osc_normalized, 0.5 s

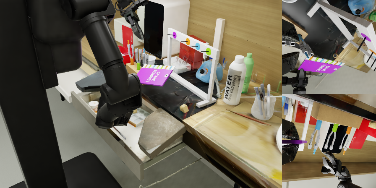R 282 -89 91, 77 55 31, -43 10 89, 7. L 444 90 230, -12 -77 -63, -77 -34 55, 22. Camera -380 -1075 737, 49 70 -52, 81 -58 -1

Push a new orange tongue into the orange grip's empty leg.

[-0.073, 0.181, 0.186, -0.076, -0.374, 0.050, 1.00, -0.302, -0.126, 0.144, -0.120, 0.051, -0.401, 0.45]
